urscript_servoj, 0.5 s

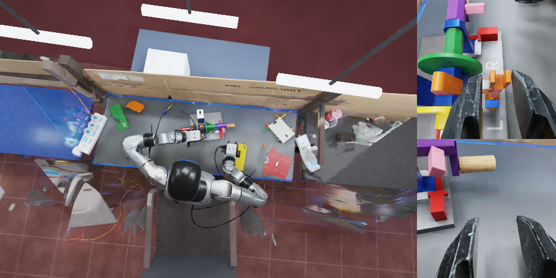R joints 6 -65 36 -48 57 9 -57, 238 -175 66, 87 -4 -49, 1 -100 9, 29. L joints -73 69 -70 -37 -73 34 -3, 239 -9 111, 25 -74 -62, -97 -23 -11, 21. Camera 55 -72 1270, 15 2 -99, 15 -99 0
servoj([0.1095, -1.1369, 0.6292, -0.8385, 0.9982, 0.1490, -0.9870]) # right
rq_move(165) # right
servoj([-1.2827, 1.2017, -1.2292, -0.6520, -1.2719, 0.5888, -0.0609]) # left
rq_move(188) # left

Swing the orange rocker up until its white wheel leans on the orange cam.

servoj([-0.0011, -1.0362, 0.5134, -0.5893, 1.1499, 0.1239, -1.1552]) # right
rq_move(162) # right
servoj([-1.6016, 0.9761, -1.2460, -0.3843, -1.5825, 0.9885, -0.0855]) # left
rq_move(189) # left
